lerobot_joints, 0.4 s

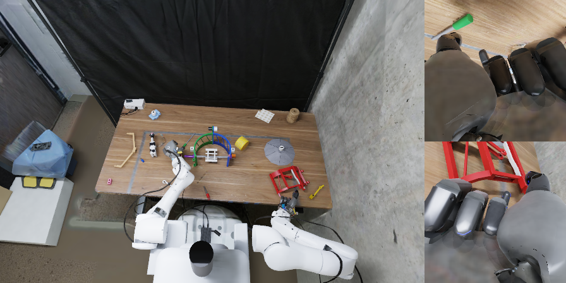R joints -108 -79 -4 -140 162 74 -11, 330 -482 80, 98 -20 0, 0 -1 100, 36, tips -75 -140 230, -71 -185 231, -31 -138 134, -12 -143 127, 7 -146 125. L joints 47 14 29 -102 40 67 7, 611 232 68, 42 -21 -88, 47 88 1, 36, tips -54 148 220, -54 194 221, -18 147 127, 0 153 117, 17 159 112. Camera -125 -11 1378, 51 2 -86, 5 -100 1
{"right_j1.pos": -108.3, "right_j2.pos": -78.7, "right_j3.pos": -3.7, "right_j4.pos": -140.0, "right_j5.pos": 162.2, "right_j6.pos": 74.2, "right_j7.pos": -10.7, "right_grip.pos": 38, "right_thumb_x.pos": -74.6, "right_thumb_y.pos": -140.0, "right_thumb_z.pos": 230.4, "right_index_x.pos": -70.9, "right_index_y.pos": -185.3, "right_index_z.pos": 231.0, "right_middle_x.pos": -30.6, "right_middle_y.pos": -137.6, "right_middle_z.pos": 134.4, "right_ring_x.pos": -12.2, "right_ring_y.pos": -142.6, "right_ring_z.pos": 127.0, "right_little_x.pos": 6.6, "right_little_y.pos": -146.0, "right_little_z.pos": 125.4, "left_j1.pos": 47.1, "left_j2.pos": 14.3, "left_j3.pos": 29.1, "left_j4.pos": -102.0, "left_j5.pos": 40.2, "left_j6.pos": 66.5, "left_j7.pos": 6.9, "left_grip.pos": 38, "left_thumb_x.pos": -54.2, "left_thumb_y.pos": 147.7, "left_thumb_z.pos": 220.4, "left_index_x.pos": -53.5, "left_index_y.pos": 193.8, "left_index_z.pos": 221.2, "left_middle_x.pos": -17.8, "left_middle_y.pos": 147.0, "left_middle_z.pos": 126.6, "left_ring_x.pos": -0.4, "left_ring_y.pos": 152.9, "left_ring_z.pos": 117.1, "left_little_x.pos": 17.2, "left_little_y.pos": 158.9, "left_little_z.pos": 112.1}

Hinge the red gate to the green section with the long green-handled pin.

{"right_j1.pos": -108.3, "right_j2.pos": -78.7, "right_j3.pos": -3.7, "right_j4.pos": -140.0, "right_j5.pos": 162.2, "right_j6.pos": 74.2, "right_j7.pos": -10.7, "right_grip.pos": 41, "right_thumb_x.pos": -74.6, "right_thumb_y.pos": -140.0, "right_thumb_z.pos": 230.4, "right_index_x.pos": -70.8, "right_index_y.pos": -184.8, "right_index_z.pos": 230.9, "right_middle_x.pos": -30.6, "right_middle_y.pos": -137.6, "right_middle_z.pos": 134.4, "right_ring_x.pos": -12.2, "right_ring_y.pos": -142.7, "right_ring_z.pos": 127.0, "right_little_x.pos": 6.6, "right_little_y.pos": -146.2, "right_little_z.pos": 125.3, "left_j1.pos": 47.0, "left_j2.pos": 11.8, "left_j3.pos": 27.9, "left_j4.pos": -98.9, "left_j5.pos": 41.2, "left_j6.pos": 64.7, "left_j7.pos": 7.3, "left_grip.pos": 40, "left_thumb_x.pos": -54.1, "left_thumb_y.pos": 148.0, "left_thumb_z.pos": 220.4, "left_index_x.pos": -53.3, "left_index_y.pos": 193.2, "left_index_z.pos": 221.1, "left_middle_x.pos": -17.8, "left_middle_y.pos": 147.0, "left_middle_z.pos": 126.6, "left_ring_x.pos": -0.4, "left_ring_y.pos": 152.9, "left_ring_z.pos": 117.3, "left_little_x.pos": 17.2, "left_little_y.pos": 158.9, "left_little_z.pos": 112.1}
